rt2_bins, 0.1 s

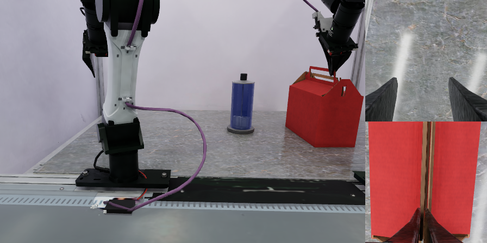R 317 -263 230, 60 -5 -80, 7 -99 11, 2. L 259 424 228, 62 17 -77, 25 -97 -1, 44. Camera -551 157 300, 96 4 -26, 4 -100 0

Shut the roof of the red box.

0 128 128 126 127 128 129 255 128 128 128 128 128 128 124
